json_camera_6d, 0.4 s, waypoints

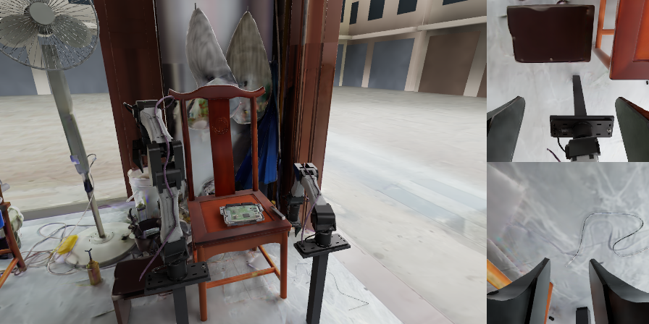R 285 425 1541, -2 87 50, 100 5 -3, 37. L -343 20 1015, -13 69 71, 95 -11 28, 87. Camera 1094, 0 -94 -34
{"right": {"position": [0.285, 0.425, 1.541], "rotation": [0.050, -0.495, 0.868, 0.998, 0.045, -0.032], "gripper": 0.037}, "left": {"position": [-0.343, 0.020, 1.015], "rotation": [-0.273, -0.716, 0.642, 0.953, -0.111, 0.281], "gripper": 0.087}}

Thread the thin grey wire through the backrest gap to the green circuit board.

{"right": {"position": [0.294, 0.495, 1.527], "rotation": [0.110, -0.454, 0.884, 0.994, 0.047, -0.100], "gripper": 0.036}, "left": {"position": [-0.343, 0.020, 1.015], "rotation": [-0.273, -0.716, 0.642, 0.953, -0.111, 0.281], "gripper": 0.087}}
